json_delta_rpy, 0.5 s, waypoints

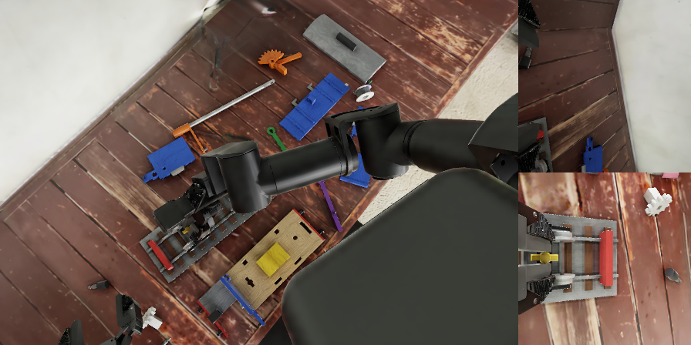R 380 98 73, 8 50 -86, 99 -16 0, 14. L 382 326 207, 79 -23 -56, -29 -96 -1, 82. Camera 180 48 953, 18 -20 -96, -75 -66 0

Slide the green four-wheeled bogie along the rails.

{"right": {"position": {"x": -0.9, "y": -14.1, "z": 40.0}, "rotation": {"roll": -0.1, "pitch": 0.3, "yaw": 0.3}, "grip": 0.00}, "left": {"position": {"x": -3.8, "y": -56.4, "z": -20.0}, "grip": 0.53}}
